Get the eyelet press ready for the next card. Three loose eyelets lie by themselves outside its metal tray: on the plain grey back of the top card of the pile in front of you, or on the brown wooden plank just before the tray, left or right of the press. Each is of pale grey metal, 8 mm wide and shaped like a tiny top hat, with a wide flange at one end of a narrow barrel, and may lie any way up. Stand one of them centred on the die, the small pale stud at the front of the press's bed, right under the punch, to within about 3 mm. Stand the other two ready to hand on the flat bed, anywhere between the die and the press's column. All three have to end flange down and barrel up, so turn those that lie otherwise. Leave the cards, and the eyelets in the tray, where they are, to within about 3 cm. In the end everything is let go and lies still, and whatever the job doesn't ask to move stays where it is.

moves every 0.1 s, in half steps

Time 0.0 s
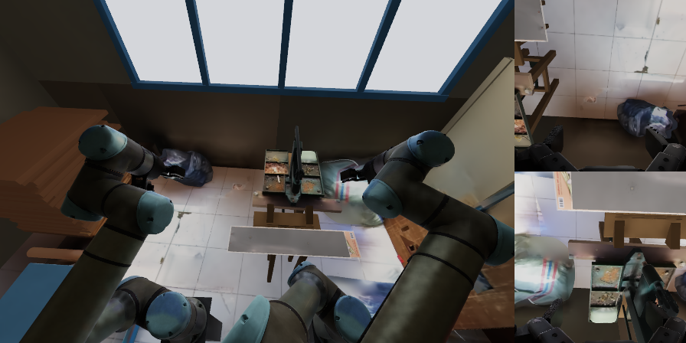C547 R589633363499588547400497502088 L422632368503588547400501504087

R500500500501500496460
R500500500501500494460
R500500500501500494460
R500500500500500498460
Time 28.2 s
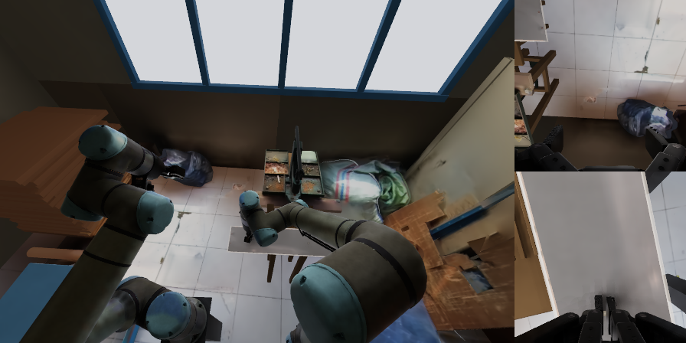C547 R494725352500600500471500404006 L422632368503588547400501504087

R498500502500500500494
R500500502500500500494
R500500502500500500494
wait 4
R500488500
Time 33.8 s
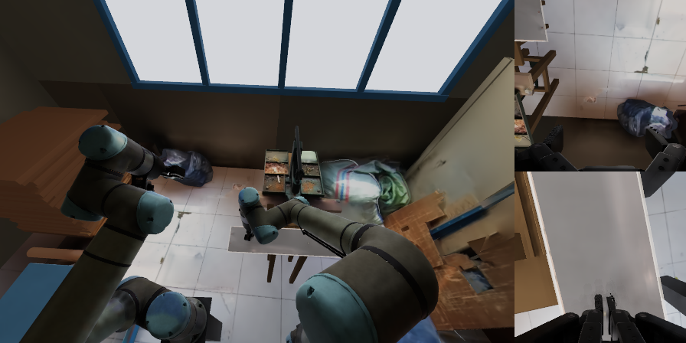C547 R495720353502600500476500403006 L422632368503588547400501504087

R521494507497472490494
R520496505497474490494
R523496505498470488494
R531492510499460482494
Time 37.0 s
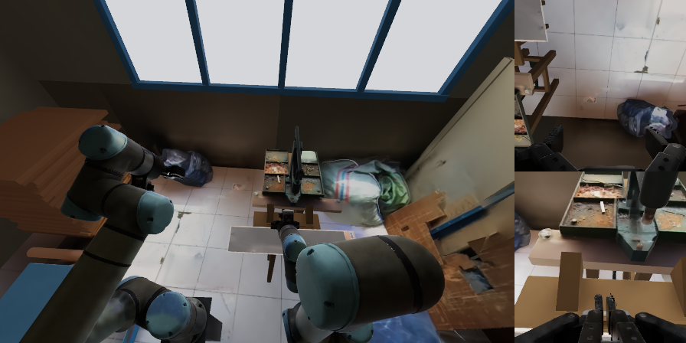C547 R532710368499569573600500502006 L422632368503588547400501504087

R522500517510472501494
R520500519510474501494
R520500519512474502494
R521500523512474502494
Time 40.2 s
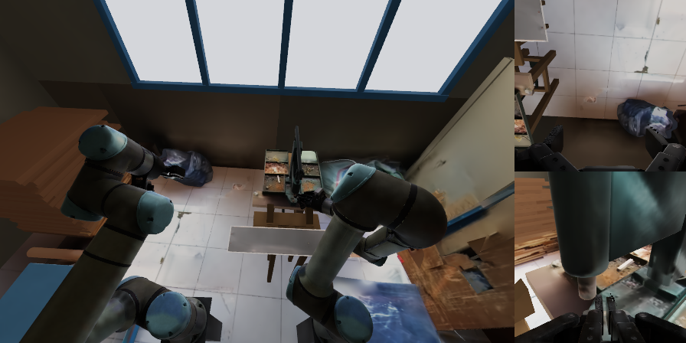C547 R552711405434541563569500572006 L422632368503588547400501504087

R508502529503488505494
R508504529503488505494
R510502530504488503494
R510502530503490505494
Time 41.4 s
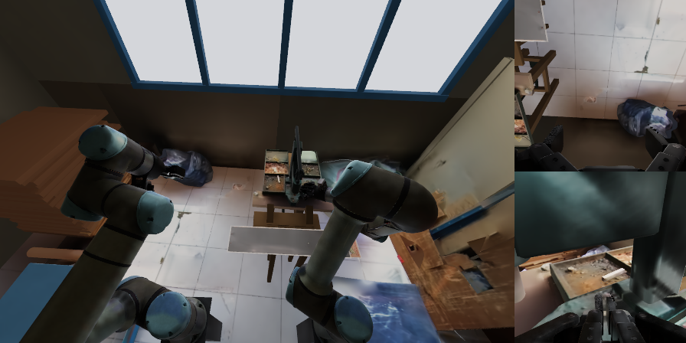C547 R554714419422535553556500583006 L422632368503588547400501504087

R489514505
R495508503
R498502500500500502514
R498502500500500502512
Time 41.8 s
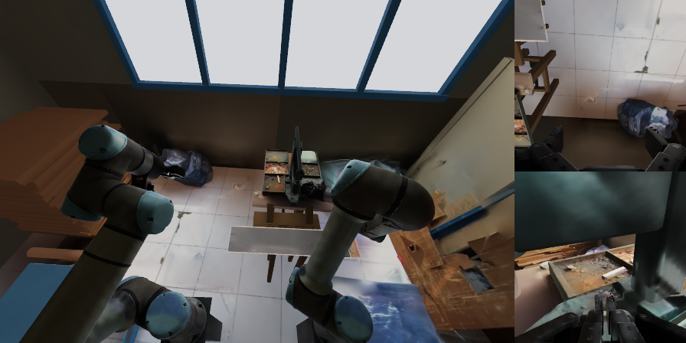C547 R553716420422534553556500583011 L422632368503588547400501504087

R498500500500500500512
hold
hold
hold
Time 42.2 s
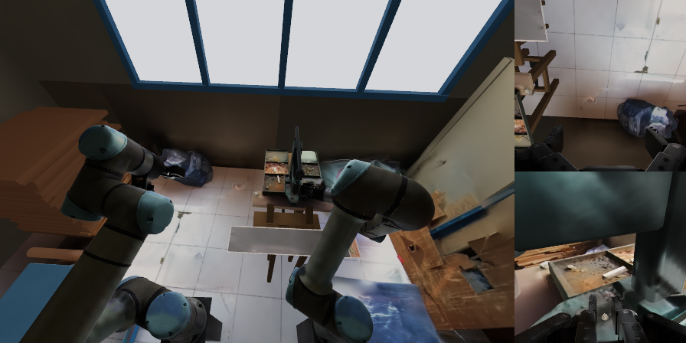C547 R553716420422535553556500583018 L422632368503588547400501504087

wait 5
R509494495
R516486488
R524480485
R524480485
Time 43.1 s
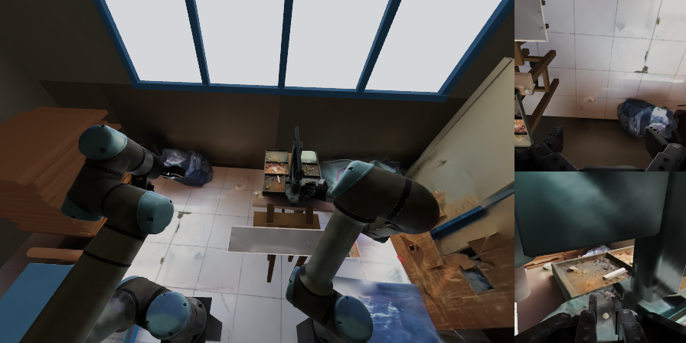C547 R555713418422535552556500583018 L422632368503588547400501504087

R516488490
R514488488495500493500
R512486484491500489500
R517480480490498484500
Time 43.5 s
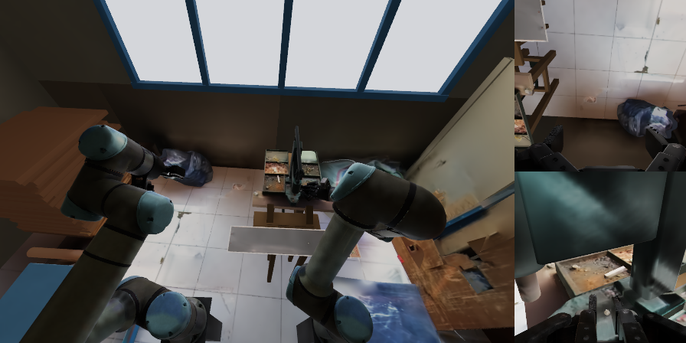C547 R557711416423538551556500583018 L422632368503588547400501504087

R515482482491498489500
R515482482492498487500
R517482482490500484500
R517480480491498481500
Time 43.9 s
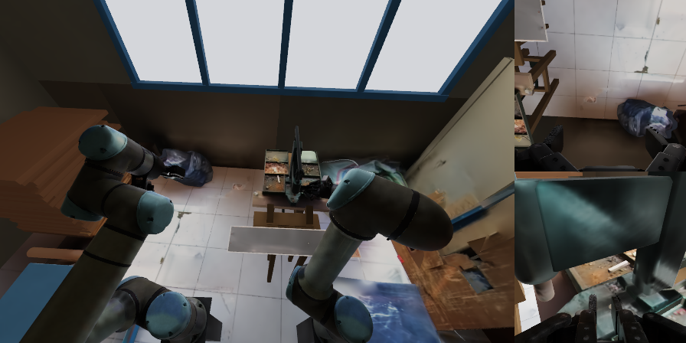C547 R559708412426548548555500584018 L422632368503588547400501504087

R515484482490498484500
R513482482490498484500
R513482482490498484500
R513478480490498482500
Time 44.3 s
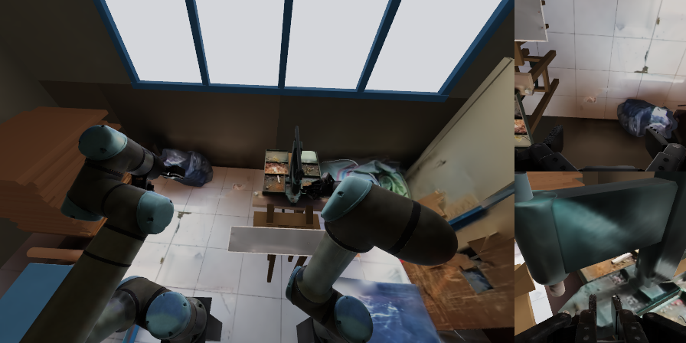C547 R562704408432559543554500584018 L422632368503588547400501504087

R512482484492498485500
R507490491495498491500
R504496499
hold
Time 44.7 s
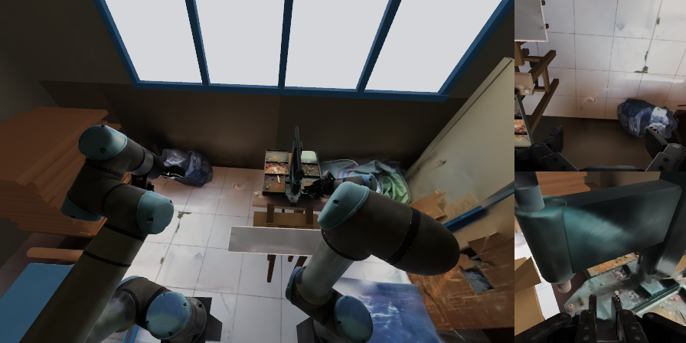C547 R563702406434564541553500585018 L422632368503588547400501504087

hold
hold
R497504494496500497500
R484516469491498491500
R467530435481494479500
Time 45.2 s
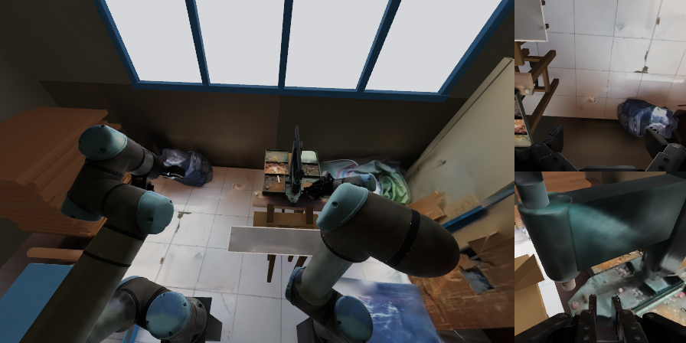C547 R561704403436567538552501585018 L422632368503588547400501504087

R455544401474492468500
R457550375467490459500
R466554354468490453500
R482550342467490447500
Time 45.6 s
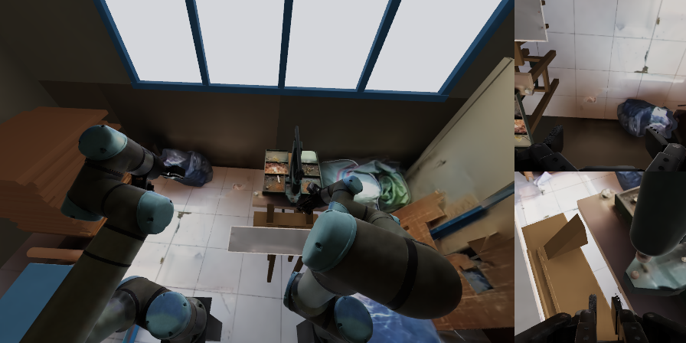C547 R554713380455587519547505588018 L422632368503588547400501504087

R498546340469492445500
R513536348474494444500
R525526362481494449500
R530516385486496454500
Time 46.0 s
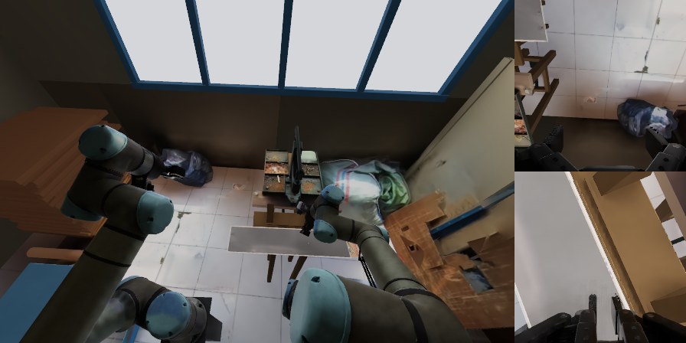C547 R556718356483598505545503589018 L422632368503588547400501504087

R528510413489498464500
R520506446493498477500
R510504475497498490500
R503502492
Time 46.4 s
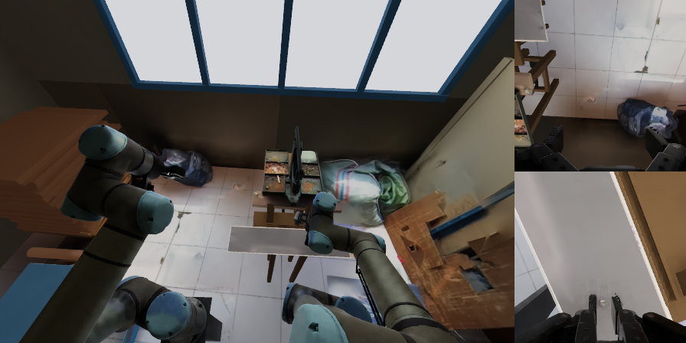C547 R560720345500600500544500590018 L422632368503588547400501504087

hold
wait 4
R504508499
R509514495
R513520496
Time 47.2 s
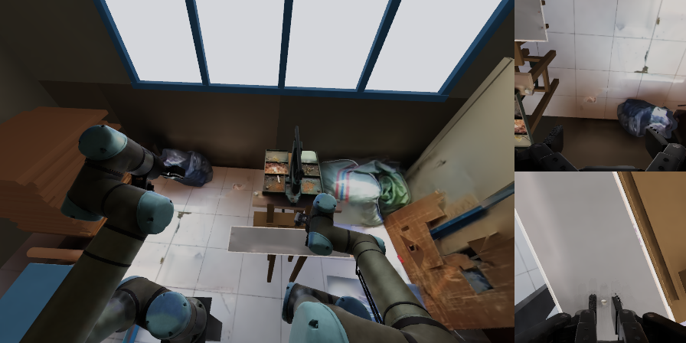C547 R561721344500600500544500590018 L422632368503588547400501504087

R511518495
R511516495
R506510497
R504510499
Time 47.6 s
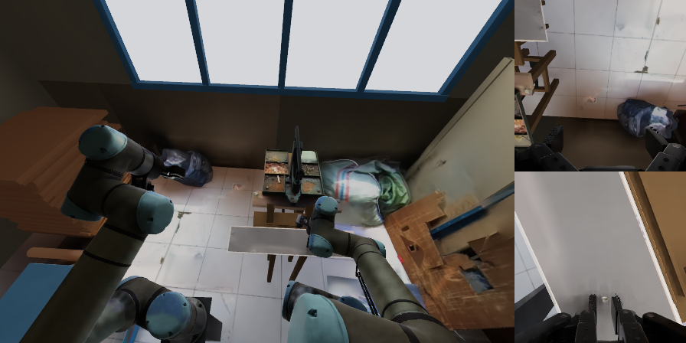C547 R563724343500600500544500590018 L422632368503588547400501504087

R502512500
R502514498
R502508500
hold
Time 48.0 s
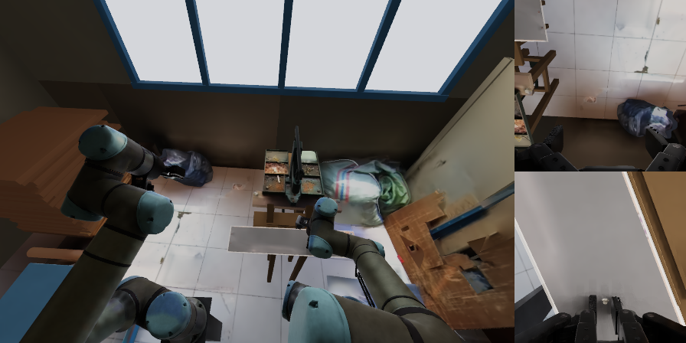C547 R563726343500600500544500590018 L422632368503588547400501504087

R500500500500502500482
R500500500500502500482
R500500500500502500483
R500500500500500500493
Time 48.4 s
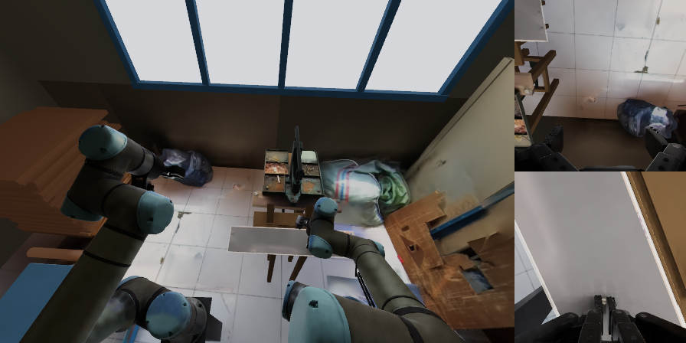C547 R563726343500600500545500589007 L422632368503588547400501504087

R500500500500500500493
R500500500500500500493
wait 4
R500488500
R500476500
R502466502
R502474502
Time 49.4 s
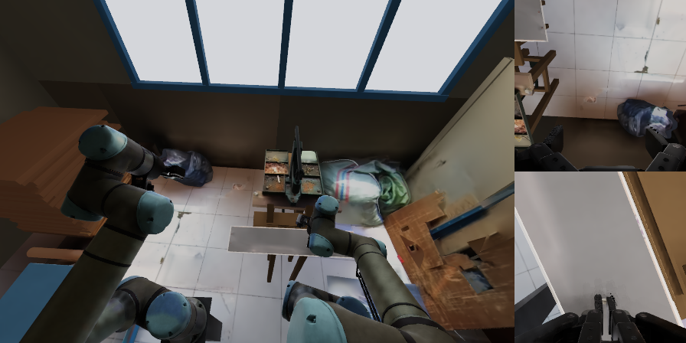C547 R563722343500600500545500589007 L422632368503588547400501504087

R502486502
R500496502
hold
hold
R500498502500546500493
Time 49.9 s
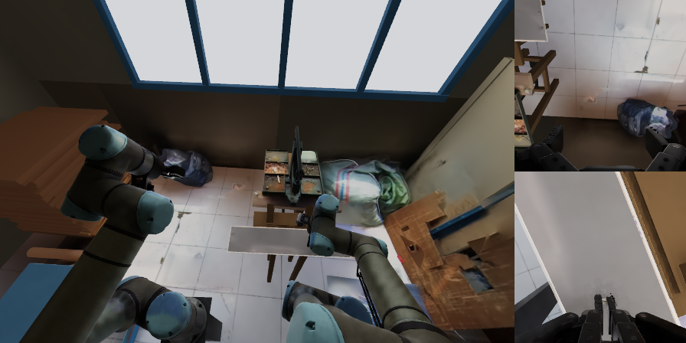C547 R563721343500600500545500589007 L422632368503588547400501504087

R500498502500594500493
R500498500500630500493
R500500500500630500493
R500500500500632500493
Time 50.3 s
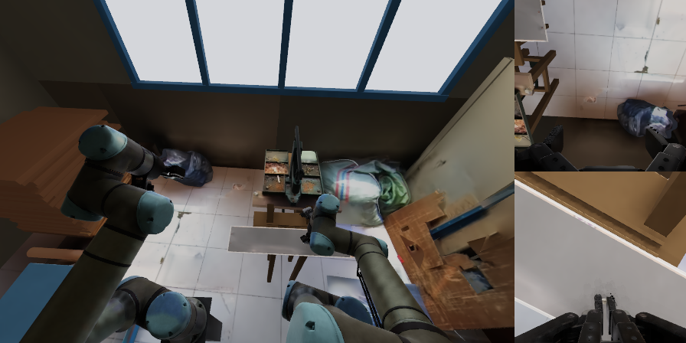C547 R563721343500600500595500533007 L422632368503588547400501504087

R500500500500632500493
R500500500502632500493
R500500500502630500493
R500500500500630500493
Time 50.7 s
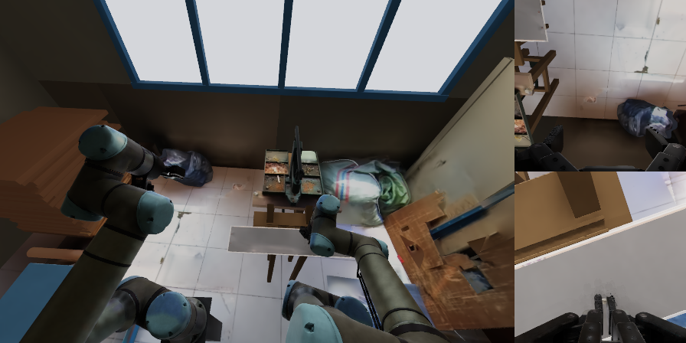C547 R563721343500600500588500452007 L422632368503588547400501504087

R500500500500630502493
R499492506493592509493
R498482514487552518493
R497474520484524526493
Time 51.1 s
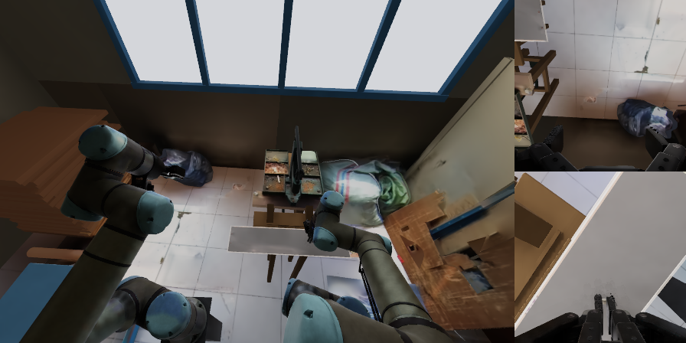C547 R562719345493600496551500414007 L422632368503588547400501504087

R497474520486524526493
R497474518488524527493
R497474518488524527493
R498482512492516517493
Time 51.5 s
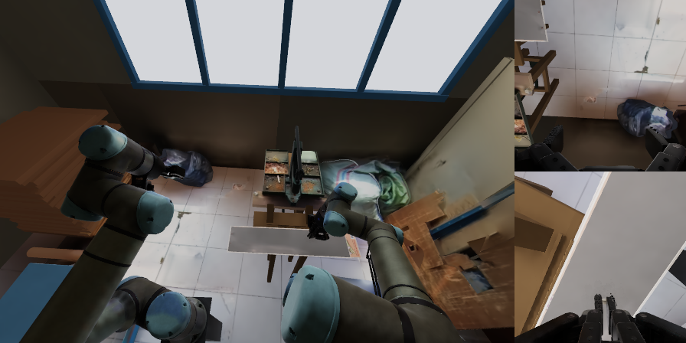C547 R562714348476596490538500407007 L422632368503588547400501504087

R499492506497506508493
hold
hold
hold
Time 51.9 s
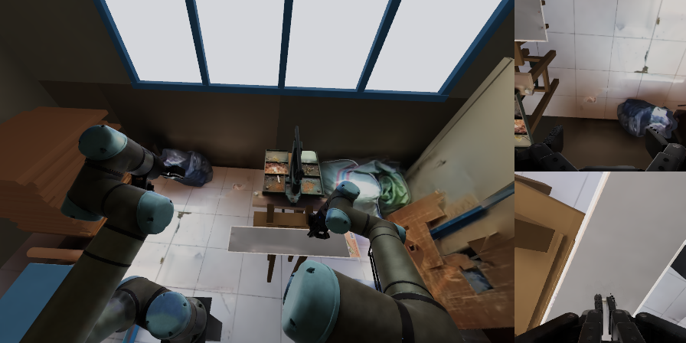C547 R562714348474596490537500407007 L422632368503588547400501504087

R497500510499504504493
R487500535500510512493
R474496571500520526493
R465494608500528540493
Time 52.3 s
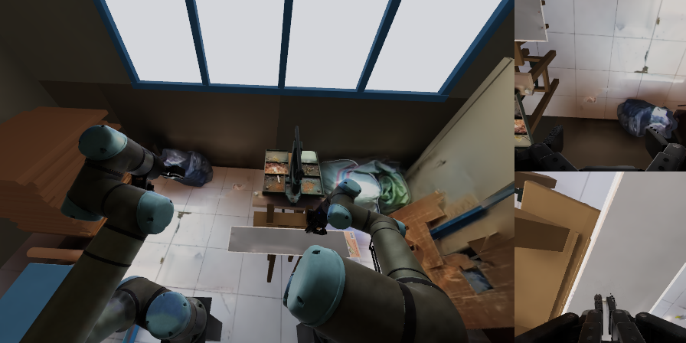C547 R559713356463593492529504404007 L422632368503588547400501504087

R463492636499536550493
R468494657498542556493
R476494668496546560493
R490498670494546560493
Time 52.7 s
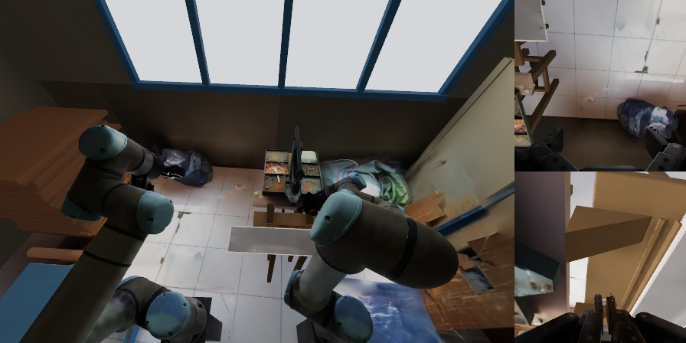C547 R553712384433574505501508400007 L422632368503588547400501504087

R504500658494542556493
R513504637495538548493
R517506607495530538494
R513506568497518524493
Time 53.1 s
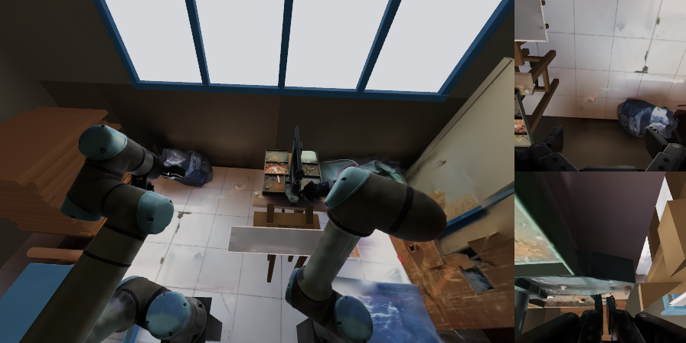C547 R555713408417553520477501403007 L422632368503588547400501504087

R508502531498508512493
R503500508
hold
hold
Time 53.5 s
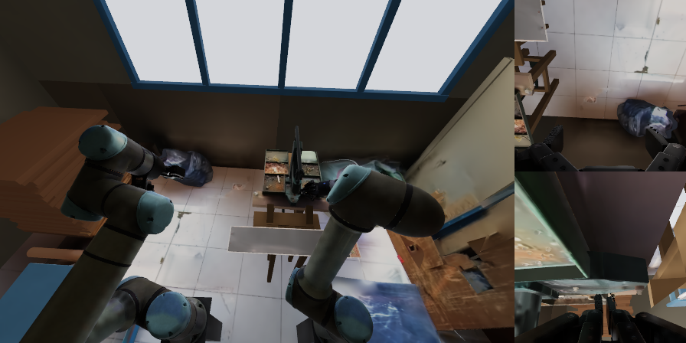C547 R556713410416550522475500403007 L422632368503588547400501504087

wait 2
R492506503
R485510504
R479514505
R481512503
